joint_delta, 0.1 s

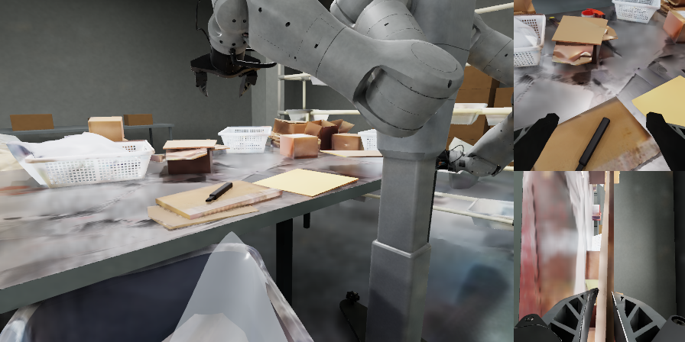R joints -143 -79 119 -85 -97 -37 -62, 178 -348 65, 96 27 -1, 1 0 100, 14. L joints 132 -65 -166 -129 -18 48 -81, 255 398 302, 75 -33 -57, -39 -92 3, 82. Camera -381 778 266, 78 -59 -21, -61 -80 -2

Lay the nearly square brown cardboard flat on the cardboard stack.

R497479505386549487616486
